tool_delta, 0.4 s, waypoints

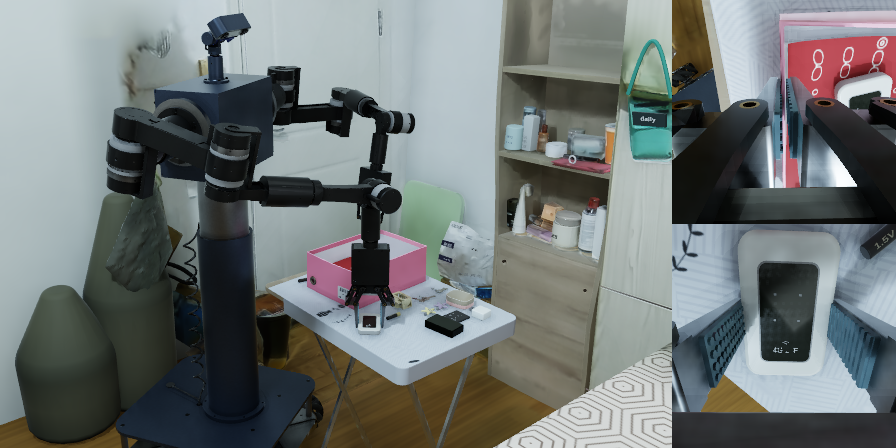R 84 853 1618, 0 100 0, 100 0 -4, 53. L 93 776 2012, -12 99 -11, 67 0 -74, 3. Camera 869, 0 34 94, 100 0 0

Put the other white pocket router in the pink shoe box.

R501499489500500500459 L500499500500500500497
